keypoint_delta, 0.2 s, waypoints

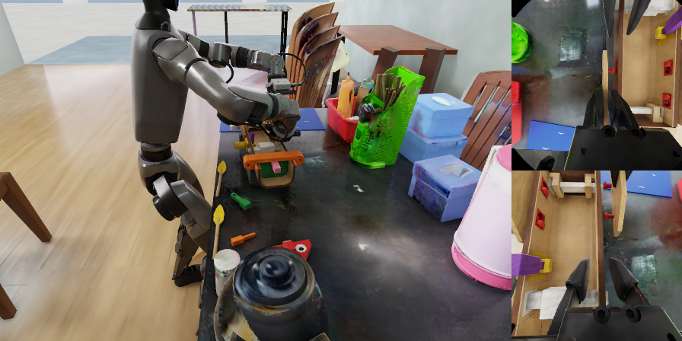R 67 433 851, -11 74 66, 99 0 17, 28. L 73 404 959, 9 88 -47, -98 0 -18, 6. Camera 519, 0 54 84, 100 0 0

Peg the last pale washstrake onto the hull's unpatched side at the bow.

R500499501507498503497498501 L500500500506500502494500500
